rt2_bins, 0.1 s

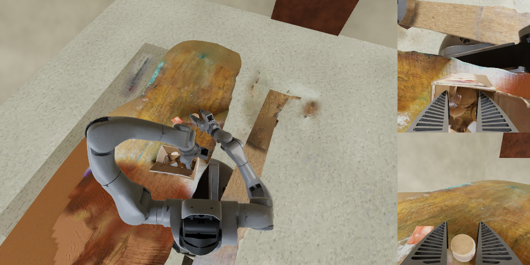R 666 51 67, 78 51 -36, 56 -83 1, 60. L 312 56 123, 12 -5 -99, -97 18 -13, 56. Camera -190 8 1259, 51 1 -86, 3 -100 1

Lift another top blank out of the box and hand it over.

0 128 128 128 128 128 128 125 128 128 128 128 128 128 135
